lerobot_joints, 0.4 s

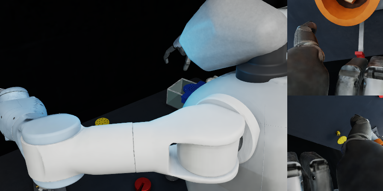R joints 135 -65 -30 109 -60 36 -27, 449 -224 301, -11 16 -98, -98 15 13, 95, tips -67 -39 198, -70 -150 199, -27 -76 98, -7 -80 92, 11 -87 83. L joints 96 -53 -10 59 -95 34 13, 563 356 160, -19 -12 -97, 97 11 -21, 92, tips -62 45 198, -65 154 197, -22 76 100, -3 78 94, 16 85 83. Camera -194 547 797, 63 -56 -55, -66 -75 0
{"right_j1.pos": 135.0, "right_j2.pos": -64.9, "right_j3.pos": -30.4, "right_j4.pos": 108.8, "right_j5.pos": -59.7, "right_j6.pos": 35.7, "right_j7.pos": -27.4, "right_grip.pos": 100, "right_thumb_x.pos": -67.3, "right_thumb_y.pos": -38.8, "right_thumb_z.pos": 198.1, "right_index_x.pos": -70.2, "right_index_y.pos": -150.2, "right_index_z.pos": 198.5, "right_middle_x.pos": -27.2, "right_middle_y.pos": -75.5, "right_middle_z.pos": 98.1, "right_ring_x.pos": -7.1, "right_ring_y.pos": -79.9, "right_ring_z.pos": 92.4, "right_little_x.pos": 10.7, "right_little_y.pos": -87.3, "right_little_z.pos": 83.2, "left_j1.pos": 95.5, "left_j2.pos": -52.6, "left_j3.pos": -9.7, "left_j4.pos": 58.9, "left_j5.pos": -95.5, "left_j6.pos": 33.6, "left_j7.pos": 13.0, "left_grip.pos": 95, "left_thumb_x.pos": -62.0, "left_thumb_y.pos": 45.3, "left_thumb_z.pos": 198.0, "left_index_x.pos": -65.1, "left_index_y.pos": 153.8, "left_index_z.pos": 197.4, "left_middle_x.pos": -22.1, "left_middle_y.pos": 75.8, "left_middle_z.pos": 99.7, "left_ring_x.pos": -2.7, "left_ring_y.pos": 77.7, "left_ring_z.pos": 94.4, "left_little_x.pos": 15.7, "left_little_y.pos": 84.7, "left_little_z.pos": 83.2}

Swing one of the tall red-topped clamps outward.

{"right_j1.pos": 135.0, "right_j2.pos": -64.9, "right_j3.pos": -30.4, "right_j4.pos": 108.8, "right_j5.pos": -59.7, "right_j6.pos": 35.7, "right_j7.pos": -27.4, "right_grip.pos": 100, "right_thumb_x.pos": -67.3, "right_thumb_y.pos": -38.8, "right_thumb_z.pos": 198.1, "right_index_x.pos": -70.2, "right_index_y.pos": -150.2, "right_index_z.pos": 198.5, "right_middle_x.pos": -27.2, "right_middle_y.pos": -75.5, "right_middle_z.pos": 98.1, "right_ring_x.pos": -7.1, "right_ring_y.pos": -79.9, "right_ring_z.pos": 92.4, "right_little_x.pos": 10.6, "right_little_y.pos": -87.3, "right_little_z.pos": 83.2, "left_j1.pos": 94.4, "left_j2.pos": -47.3, "left_j3.pos": -10.0, "left_j4.pos": 51.4, "left_j5.pos": -96.0, "left_j6.pos": 32.5, "left_j7.pos": 15.6, "left_grip.pos": 98, "left_thumb_x.pos": -61.8, "left_thumb_y.pos": 45.7, "left_thumb_z.pos": 198.1, "left_index_x.pos": -64.7, "left_index_y.pos": 153.2, "left_index_z.pos": 197.6, "left_middle_x.pos": -22.1, "left_middle_y.pos": 75.8, "left_middle_z.pos": 99.7, "left_ring_x.pos": -2.7, "left_ring_y.pos": 77.7, "left_ring_z.pos": 94.4, "left_little_x.pos": 15.7, "left_little_y.pos": 84.7, "left_little_z.pos": 83.2}
